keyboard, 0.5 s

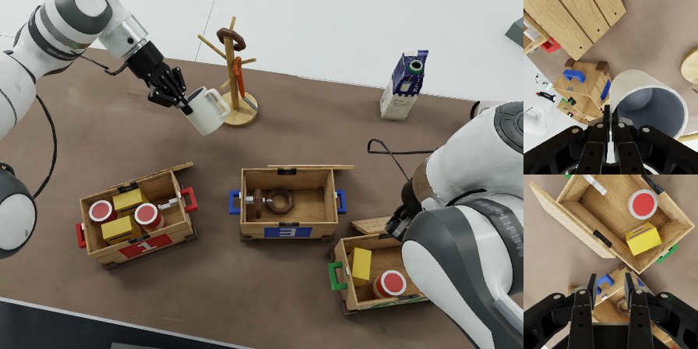R 245 624 228, -1 99 11, -65 8 -75, 34. L -179 684 520, 57 71 -41, 23 34 91, 5. Camera 880, -1 89 45, 100 1 0

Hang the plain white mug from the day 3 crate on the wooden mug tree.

L> d1 x5
